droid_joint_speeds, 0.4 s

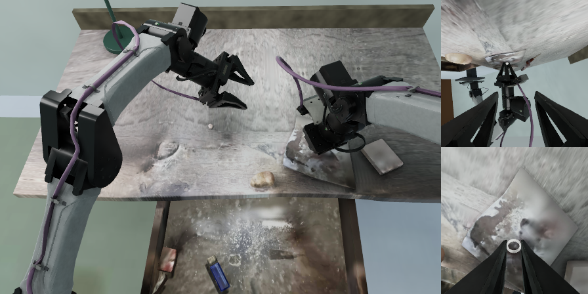R joints 25 122 87 -41 0 0, 406 -154 28, 20 10 -97, 43 -90 -1, 20. L joints -21 146 136 -58 54 -102, 469 22 138, -9 -83 -55, 95 -24 22, 56. Camera 19 29 672, 50 7 -86, 5 -100 -5

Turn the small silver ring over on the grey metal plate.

[0.00, -0.01, -0.01, 0.01, 0.00, 0.00, 0.81, 0.00, 0.00, 0.00, 0.00, 0.00, 0.00, 0.37]
